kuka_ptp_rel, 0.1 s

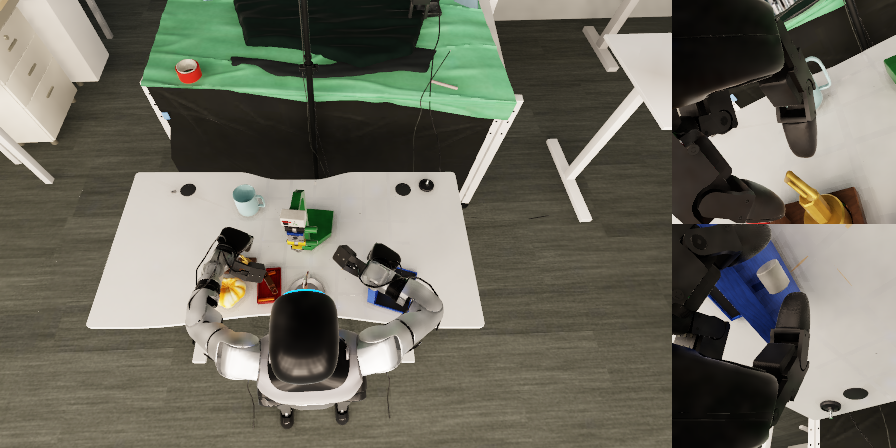R joints -40 -54 52 -18 53 77 -54, 301 -163 110, 8 22 -97, 94 -35 0, 37, tips 2 59 132, 0 106 127, -44 44 62. L joints -37 44 -36 39 47 -14 1, 368 223 85, 13 21 -97, -84 53 0, 32, tips 16 -61 130, 15 -99 133, -33 -36 59. Camera -162 -46 1157, 50 -2 -86, -5 -100 0

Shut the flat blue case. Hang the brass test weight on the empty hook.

R: PTP_REL {A1 -1.37, A2 -0.70, A3 1.88, A4 0.57, A5 2.39, A6 -1.41, A7 -1.49}
R: GRIP(43.3)
L: PTP_REL {A1 -0.20, A2 -0.63, A3 0.00, A4 1.38, A5 -0.21, A6 -0.21, A7 0.47}
L: GRIP(29.5)
